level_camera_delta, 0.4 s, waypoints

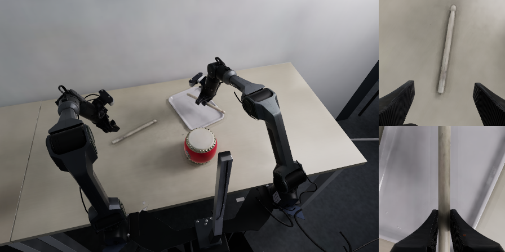R 72 826 813, -15 98 13, 64 0 77, 14. L -325 756 625, 30 90 32, 67 4 -74, 75. Camera 895, 0 78 63, 100 0 0

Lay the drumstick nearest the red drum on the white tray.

R484488515505524503486 L502518510497510494499
